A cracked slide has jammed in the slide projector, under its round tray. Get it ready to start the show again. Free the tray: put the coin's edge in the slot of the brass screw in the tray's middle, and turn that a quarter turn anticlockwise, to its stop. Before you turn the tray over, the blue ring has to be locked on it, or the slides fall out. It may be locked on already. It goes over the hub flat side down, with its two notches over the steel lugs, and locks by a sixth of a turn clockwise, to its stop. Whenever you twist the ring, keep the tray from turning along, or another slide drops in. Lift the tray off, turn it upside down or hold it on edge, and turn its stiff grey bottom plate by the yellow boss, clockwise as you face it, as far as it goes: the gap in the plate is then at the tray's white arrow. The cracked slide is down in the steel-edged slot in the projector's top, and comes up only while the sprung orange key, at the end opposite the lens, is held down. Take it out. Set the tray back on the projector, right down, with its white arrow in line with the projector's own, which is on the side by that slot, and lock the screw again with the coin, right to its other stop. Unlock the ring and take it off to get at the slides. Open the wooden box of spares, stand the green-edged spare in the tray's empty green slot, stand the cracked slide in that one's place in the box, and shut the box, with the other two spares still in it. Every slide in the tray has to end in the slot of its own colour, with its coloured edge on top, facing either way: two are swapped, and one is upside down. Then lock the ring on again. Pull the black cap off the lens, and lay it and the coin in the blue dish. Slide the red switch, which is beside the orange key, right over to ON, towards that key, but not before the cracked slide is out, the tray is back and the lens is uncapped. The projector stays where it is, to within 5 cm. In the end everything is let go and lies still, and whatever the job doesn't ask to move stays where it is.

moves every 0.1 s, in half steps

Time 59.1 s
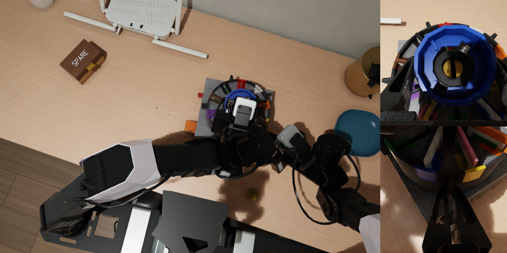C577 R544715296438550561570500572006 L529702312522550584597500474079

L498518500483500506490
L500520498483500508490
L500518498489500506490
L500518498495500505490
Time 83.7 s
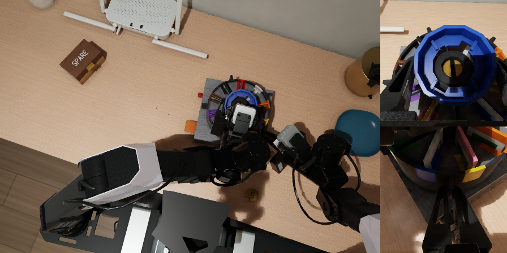C577 R544715296438550561570500572006 L529702312523541588597502474079

L499480494
L499480494
L501482494
L501482494
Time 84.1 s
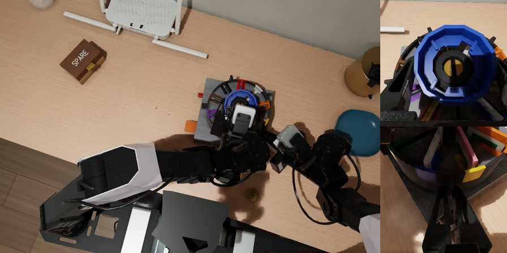C577 R544715296438550561570500572006 L529701311523541588597502474079

L501484494
L499490496
L500494498
hold
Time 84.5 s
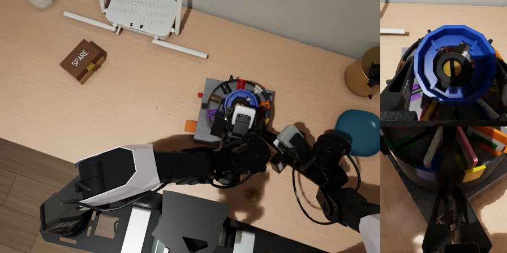C577 R544715296438550561570500572006 L529699311523540588597501474079

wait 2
L498504500
L497508503502498500490
L497514503
L498518502
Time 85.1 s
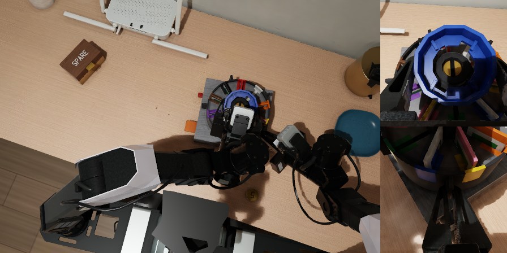C577 R544715296438550561570500572006 L529700311523539589597499475079

L498514500
L500512502
L500512502
L501512506
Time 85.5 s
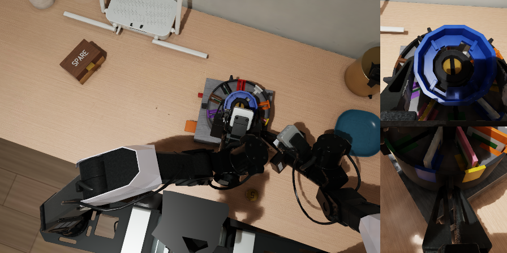C577 R544715296438550561570500572006 L529701311523539589597499475079

L500510508
L500508510
L501506512
L502506510
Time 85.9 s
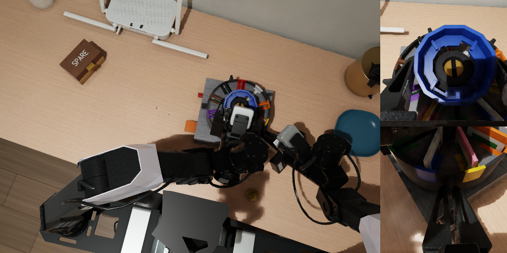C577 R544715296438550561570500572006 L529702312523539589597499475079

L501506506
L499504504
L499504504
L501504504
L501504504
L501504504
L499504504
L501504504
L499504504
L499504504
L499504504
L501504504
L501504504
L501504506
L501506506497500503490
L502508508493500504490
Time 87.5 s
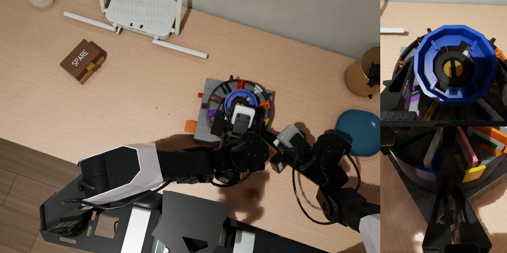C577 R544715296438550561570500572006 L529702312523541588597501474079

L500510508488498503490
L500512508484498503490
L499514506483498506490
L498518502481498506490
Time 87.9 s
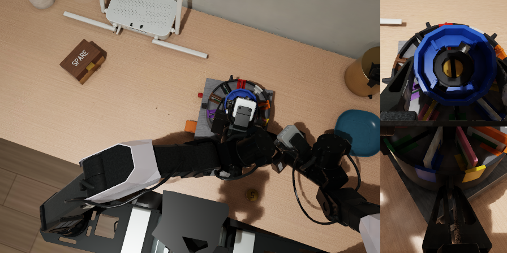C577 R544715296438550561570500572006 L529702312522551583597499474079

L498518500483498506490
L498520498483500508490
L500518498489500506490
L500516498497500505490
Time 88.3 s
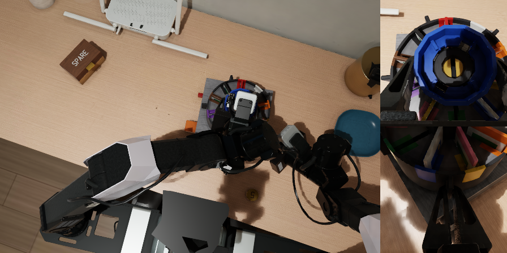C577 R544715296438550561570500572006 L529703312521558579597498475079

L500516498
L497516497
L498516498
L498516498
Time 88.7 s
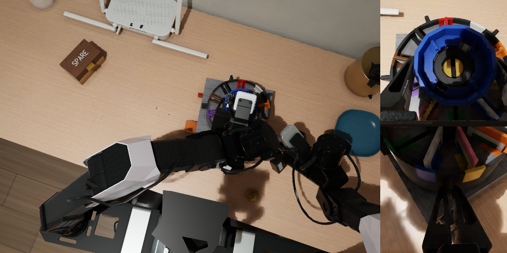C577 R544715296438550561570500572006 L529703312522558579597498475079

L498516498
L498516498
L498516498
L498516498
L498516498
L499516496
L500516498
L500516498
L500514498
L500510498
L500506498
L500496498
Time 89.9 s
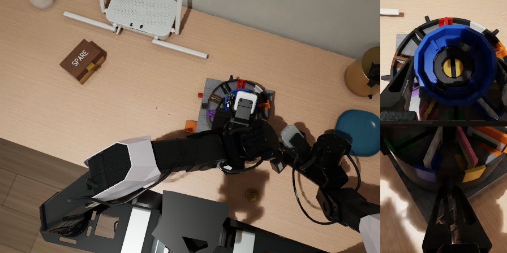C577 R544715296438550561570500572006 L529703312521558579597499475079

L499486496503500503490
L499476494512500499490
L498468492519500494490
L500466490522500489490
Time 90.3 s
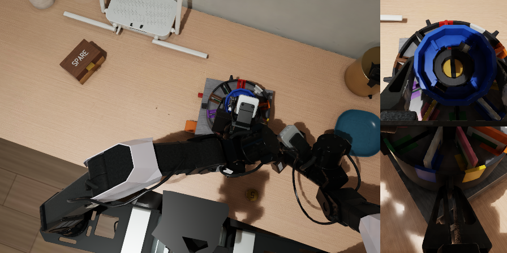C577 R544715296438550561570500572006 L529702312521552583597502474079

L499466488526502488490
L497474488520502489490
L497484488514500489490
L498486490507500494490
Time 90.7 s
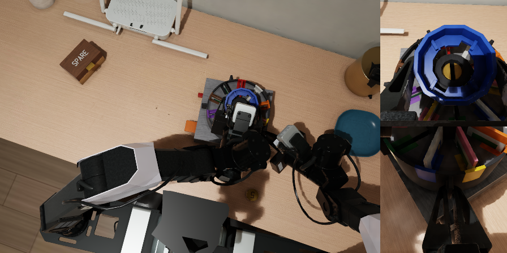C577 R544715296438550561570500572006 L529701312523541588597501474079

L498490490
L500486492
L500486492
L500486492
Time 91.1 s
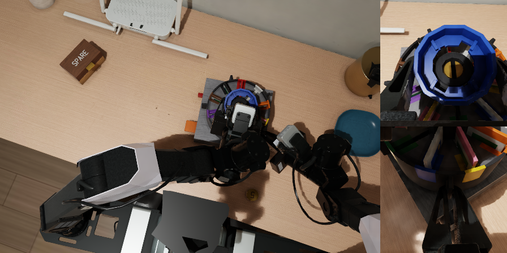C577 R544715296438550561570500572006 L529701312523541588597501474079

L500486492
L499488494
L500494498
hold
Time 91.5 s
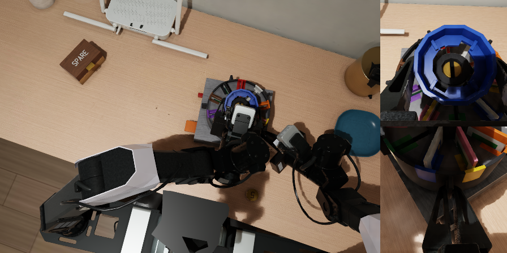C577 R544715296438550561570500572006 L529699311524540588597500474079

hold
hold
L500498498500504500490
L500496500500510500490
L500492500500522498490
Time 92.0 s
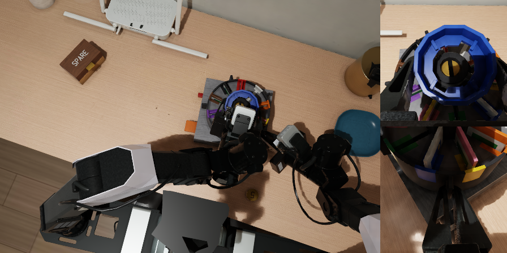C577 R544715296438550561570500572006 L529699310526540588596501471079

L498490502500530498490
L491488506502534498490
L490488508501536496490
L488490509499536496490
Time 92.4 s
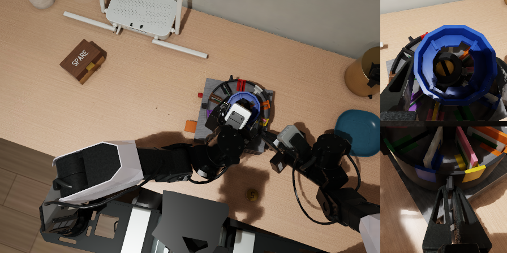C577 R544715296438550561570500572006 L531699309552541575582500443079

L488492511500534498490
L488492511502534498490
L490492510502534498490
L490494512500534498490
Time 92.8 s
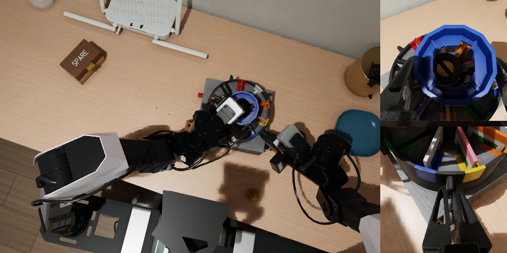C577 R544715296438550561570500572006 L530699309571540558564500423079

L492494512500536498490
L490494512502534500490
L490498512502534500490
L490498512500536500490
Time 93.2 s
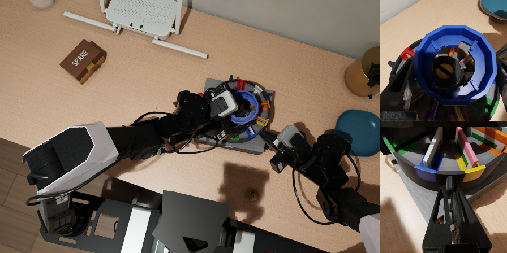C577 R544715296438550561570500572006 L530698308584540536539500408079

L491500514500534500490
L493498516500534500490
L495500515500534500490
L495502515500534500490
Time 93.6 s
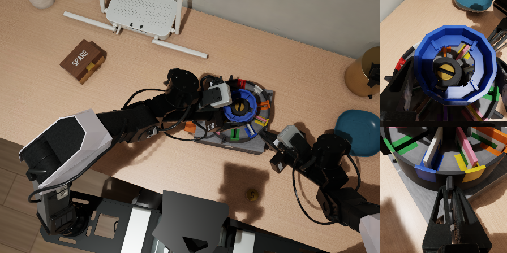C577 R544715296438550561570500572006 L529697309591539512513500401079

L497506515500536500490
L499506515498536500490
L499508515498534500490
L499514515500532500490
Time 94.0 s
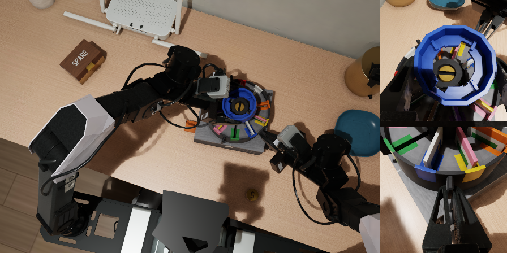C577 R544715296438550561570500572006 L529696309591538487485501401079

L499518513500530500490
L499516513498516500490
L501512512
L499506504
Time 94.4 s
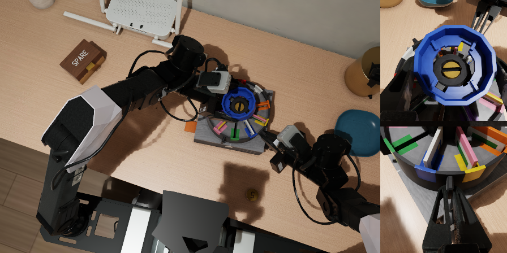C577 R544715296438550561570500572006 L529699310589539477476500403079

hold
hold
hold
L499506504501502504490
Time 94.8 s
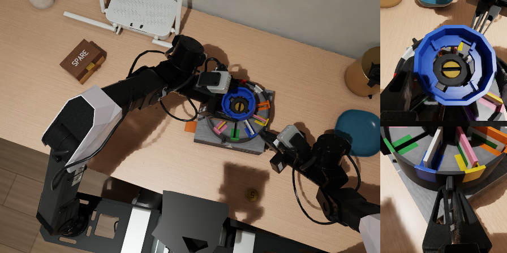C577 R544715296438550561570500572006 L529699310589539477475500403079

L499512504500502510490
L501516504500500508490
L503518503
L502516502
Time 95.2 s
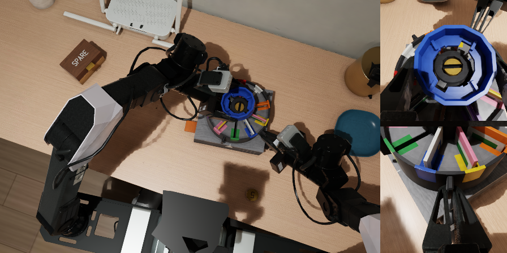C577 R544715296438550561570500572006 L529700311588542476474499403079

L502512500
L502512500
L504510499
L508506498
